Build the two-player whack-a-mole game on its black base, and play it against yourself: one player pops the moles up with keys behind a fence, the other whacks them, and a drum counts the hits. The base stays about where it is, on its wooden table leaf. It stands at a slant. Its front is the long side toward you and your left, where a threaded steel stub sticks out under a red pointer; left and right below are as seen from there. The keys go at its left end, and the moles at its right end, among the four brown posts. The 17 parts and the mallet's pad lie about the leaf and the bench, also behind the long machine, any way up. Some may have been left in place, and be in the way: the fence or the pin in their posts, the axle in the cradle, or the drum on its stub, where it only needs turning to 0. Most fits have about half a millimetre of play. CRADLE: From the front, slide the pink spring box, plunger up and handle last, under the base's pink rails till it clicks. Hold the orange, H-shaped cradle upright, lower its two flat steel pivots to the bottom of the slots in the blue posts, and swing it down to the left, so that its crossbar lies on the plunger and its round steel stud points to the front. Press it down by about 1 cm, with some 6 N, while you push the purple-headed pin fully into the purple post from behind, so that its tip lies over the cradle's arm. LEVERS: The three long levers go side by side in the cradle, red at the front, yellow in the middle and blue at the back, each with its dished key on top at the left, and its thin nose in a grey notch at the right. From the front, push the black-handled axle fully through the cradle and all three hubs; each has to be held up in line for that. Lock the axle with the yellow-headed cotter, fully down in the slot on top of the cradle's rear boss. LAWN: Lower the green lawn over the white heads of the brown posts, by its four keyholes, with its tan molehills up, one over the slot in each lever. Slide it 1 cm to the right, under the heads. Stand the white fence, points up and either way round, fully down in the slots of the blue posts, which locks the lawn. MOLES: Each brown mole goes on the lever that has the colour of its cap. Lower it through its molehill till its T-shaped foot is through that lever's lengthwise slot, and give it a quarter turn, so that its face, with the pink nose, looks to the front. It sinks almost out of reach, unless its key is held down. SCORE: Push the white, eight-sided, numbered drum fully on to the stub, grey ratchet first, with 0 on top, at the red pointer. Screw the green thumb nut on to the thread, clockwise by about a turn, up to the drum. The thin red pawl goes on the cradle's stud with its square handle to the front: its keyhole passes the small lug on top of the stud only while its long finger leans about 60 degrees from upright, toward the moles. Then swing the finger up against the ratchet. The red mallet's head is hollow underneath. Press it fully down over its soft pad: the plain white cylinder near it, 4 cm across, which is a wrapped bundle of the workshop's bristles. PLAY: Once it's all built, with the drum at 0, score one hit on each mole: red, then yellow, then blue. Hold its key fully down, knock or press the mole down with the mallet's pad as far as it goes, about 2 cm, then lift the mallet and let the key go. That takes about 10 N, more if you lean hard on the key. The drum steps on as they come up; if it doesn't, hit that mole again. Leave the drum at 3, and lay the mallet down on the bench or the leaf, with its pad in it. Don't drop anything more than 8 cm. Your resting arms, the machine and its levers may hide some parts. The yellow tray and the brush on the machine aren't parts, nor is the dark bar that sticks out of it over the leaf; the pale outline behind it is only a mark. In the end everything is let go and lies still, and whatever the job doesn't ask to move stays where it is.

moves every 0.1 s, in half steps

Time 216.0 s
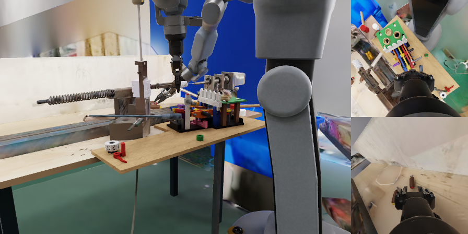C514 R466563612424564491527543586045e540449560 L501532487508599511501511401000e479444392

R487510498
R492506498499500503460
R498502501499500503460
R503502501500500500466
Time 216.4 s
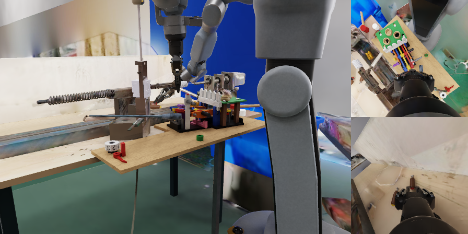C514 R465564612423563491526544586025e540450560 L501532487508599511501511401000e479444392

R503502501500500500476
R500500500500500500476
R500500500500500500476
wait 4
R502478499 L501516502500502500500
R502458499 L502532503
R507440489494508494490 L504544500
